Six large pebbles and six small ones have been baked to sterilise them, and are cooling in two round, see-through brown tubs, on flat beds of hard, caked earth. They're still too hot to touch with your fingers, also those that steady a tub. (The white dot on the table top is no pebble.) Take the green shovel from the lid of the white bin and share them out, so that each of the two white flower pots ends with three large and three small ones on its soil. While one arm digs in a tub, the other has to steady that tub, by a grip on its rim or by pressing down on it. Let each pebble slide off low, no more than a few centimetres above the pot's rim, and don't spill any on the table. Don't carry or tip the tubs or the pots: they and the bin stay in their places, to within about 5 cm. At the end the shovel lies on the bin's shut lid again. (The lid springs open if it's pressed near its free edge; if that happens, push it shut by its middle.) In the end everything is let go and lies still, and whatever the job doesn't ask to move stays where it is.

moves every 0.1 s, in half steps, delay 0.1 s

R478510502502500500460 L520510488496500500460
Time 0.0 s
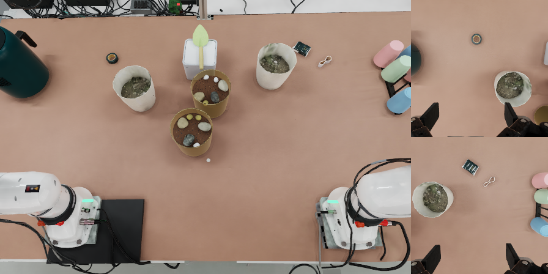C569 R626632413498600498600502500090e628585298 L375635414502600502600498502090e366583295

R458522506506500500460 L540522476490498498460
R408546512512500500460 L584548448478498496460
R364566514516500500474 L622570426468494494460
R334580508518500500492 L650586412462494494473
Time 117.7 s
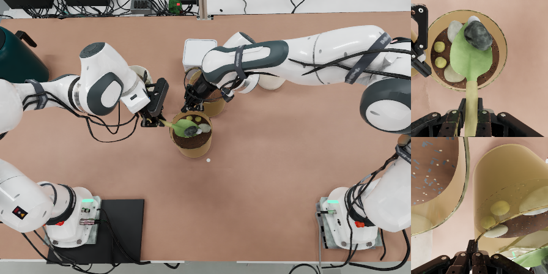C569 R472713360439574470534490406003e594603317 L454705343531594486479493403019e369580273

R502500508 L486496510
R502500508 L494496504
R502500508
R502500508
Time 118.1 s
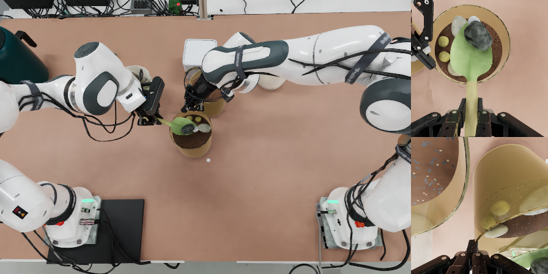C569 R472713360439574470534490406003e594603317 L452705345531594488479494402019e368580272

R502500508
R502500508
R502500508
R502500508
R502500508
R502500508
R502500508
R502500508
R502500508
R502500508
R502500508
R502500508
R502500508 L500504502496500498490
R502500508 L498504504496500496490
R502500508 L492508508492500488490
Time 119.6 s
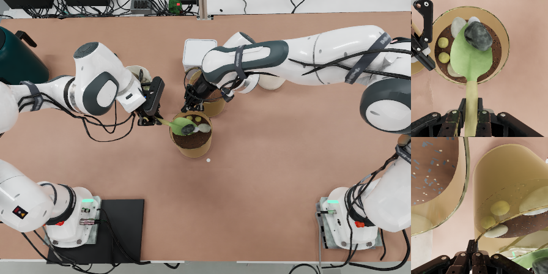C569 R472713360439574470534490406003e594603317 L452705344532594488479494402019e368580272

R502500508 L488510512490500482490
R502500508 L478514520486500476490
R502500508 L472516524484502474490
R502500508 L454514540486500480490
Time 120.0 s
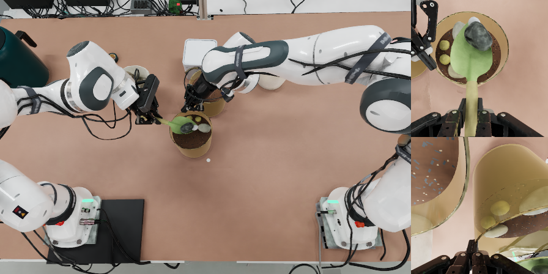C569 R472713360439574470534490406003e594603317 L451705345541589483479491403019e367580273

R502500508 L440510554490500488490
R502500508 L426504568494498494490
R502500508 L422498580
R502500508 L416496586
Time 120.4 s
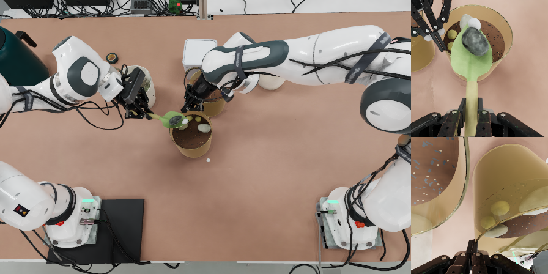C569 R472713360439574470534490406003e594603317 L441707352548585480479489403019e367580277

R502500508 L408500588
R502500508 L406504590
R502500508 L404506590498502506490
R502500508 L404508590498502506490
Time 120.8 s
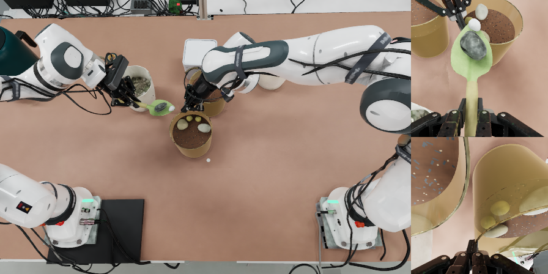C569 R472713360439574470534490406003e594603317 L428706364550584481480490403019e366581281

R502500508 L402510590498502506490
R502500508 L402512588498502506490
R502500508 L400514588496504506490
R502500508 L402516584496504506490
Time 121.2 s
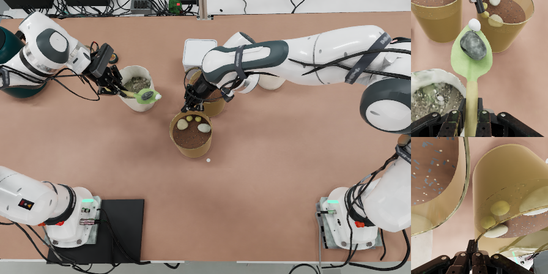C569 R472713360439574470534490406003e594603317 L414706376550584482482490402019e366582288

R502500508 L406518582496504506490
R502500508 L408522580496504506490
R502500508 L410526578496504506490
R502500508 L412524572498504512490
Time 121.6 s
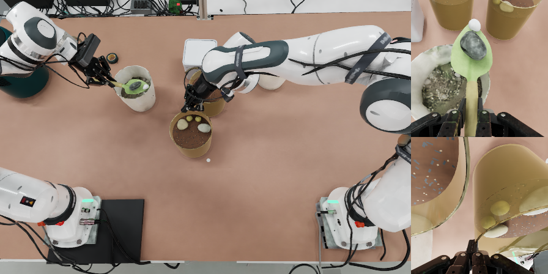C569 R472713360439574470534490406003e594603317 L402707387551584483482491402019e367584297

R502500508 L414520568498504518490
R502500508 L434504552504504536490
R502500508 L452488536510504552490
R502500508 L476472520514500564490
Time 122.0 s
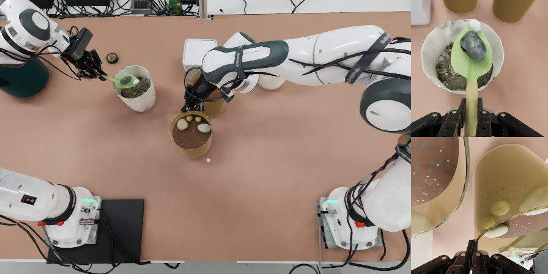C569 R472713360439574470534490406003e594603317 L390709396543589483481491402019e367586303

R502500508 L502458510518498568490
R502500508 L520450500522498570490
R502500508 L526448492524498568490
R502500508 L530450488524498568490
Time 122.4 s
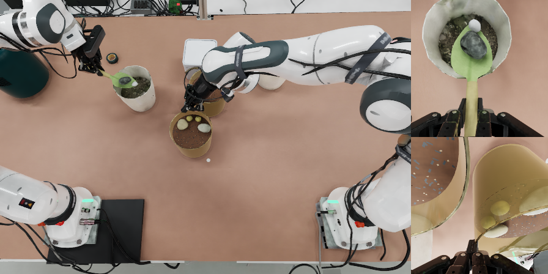C569 R472713360439574470534490406003e594603317 L389705398510599489482491402019e369584299

R502500508 L532452488522500568490
R502500508 L528460490518498558490
R502500508 L524464494514498548490
R502500508 L510450504510494532490
